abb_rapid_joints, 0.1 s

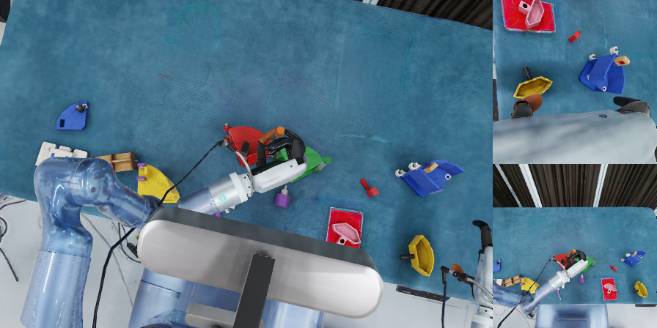R joints -5 -59 15 -101 -89 78 -5, 315 -429 208, 45 28 -85, 89 -4 46, 90, tips 0 81 132, -8 158 136, -13 79 74, -29 85 66, -47 88 59. L joints -84 -91 9 -98 54 78 113, 455 -19 247, 92 20 -34, 20 -98 -2, 13, tips -3 104 108, 14 120 132, 23 76 91, 36 81 76, 55 87 71. Camera 216 -5 1103, 18 4 -98, 23 -97 0
T_ROB_R: MoveAbsJ [-5.0,-58.7,14.5,-100.6,-88.7,77.7,-5.3], vmax, fine, tool0;
T_ROB_R: g_MoveTo 89.5;
T_ROB_R: Set_thumb [-0.2,80.6,132.5];
T_ROB_R: Set_index [-7.7,157.8,135.6];
T_ROB_R: Set_middle [-12.9,78.7,73.8];
T_ROB_R: Set_ring [-28.9,84.6,65.7];
T_ROB_R: Set_little [-46.6,87.7,58.9];
T_ROB_L: MoveAbsJ [-83.7,-90.7,8.9,-98.0,54.4,78.0,112.6], vmax, fine, tool0;
T_ROB_L: g_MoveTo 13.4;
T_ROB_L: Set_thumb [-3.1,104.0,108.0];
T_ROB_L: Set_index [14.3,120.2,132.0];
T_ROB_L: Set_middle [22.8,76.0,91.5];
T_ROB_L: Set_ring [36.4,81.4,75.5];
T_ROB_L: Set_little [54.8,87.2,71.4];

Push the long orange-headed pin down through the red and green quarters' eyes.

T_ROB_R: g_MoveTo 96.8;
T_ROB_R: Set_thumb [-0.2,81.2,132.1];
T_ROB_R: Set_index [-7.8,157.2,135.8];
T_ROB_L: MoveAbsJ [-83.2,-91.9,9.2,-96.5,54.9,78.0,112.3], vmax, fine, tool0;
T_ROB_L: g_MoveTo 0.0;
T_ROB_L: Set_thumb [-3.1,103.9,108.2];
T_ROB_L: Set_index [14.3,120.0,132.0];
